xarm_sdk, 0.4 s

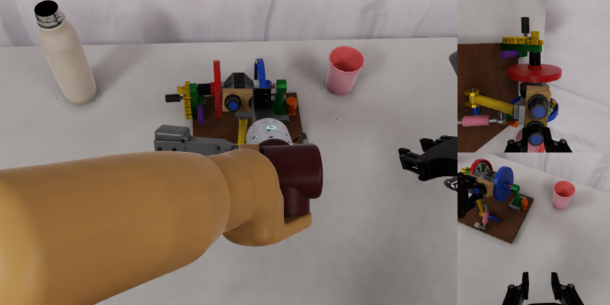R 500 -234 200, 62 26 -74, 39 -92 0, 29. L 629 -33 143, 81 -3 -59, 59 -2 81, 20. Camera 172 42 774, 51 -3 -86, -6 -100 0
right.set_servo_cartesian([499.5, -234.5, 199.9, -180.0, -42.1, 22.9])
right.set_gripper_position(349)
left.set_servo_cartesian([629.3, -32.9, 142.7, 126.1, -0.2, 88.0])
left.set_gripper_position(242)

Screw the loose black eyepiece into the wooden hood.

right.set_servo_cartesian([499.5, -234.4, 199.7, -180.0, -42.2, 22.9])
right.set_gripper_position(355)
left.set_servo_cartesian([629.6, -31.6, 142.2, 126.0, -0.2, 88.2])
left.set_gripper_position(403)
